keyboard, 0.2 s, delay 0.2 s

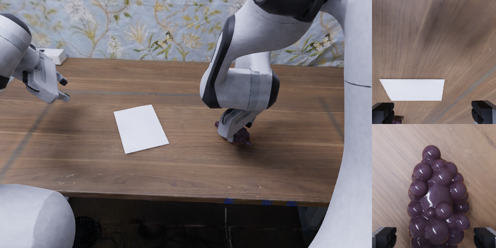R 183 585 651, 1 100 -1, 69 -1 72, 78. L -355 485 712, 58 78 23, -37 0 93, 77. Camera 641, 2 65 76, 100 -2 0

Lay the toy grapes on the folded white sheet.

R> f1
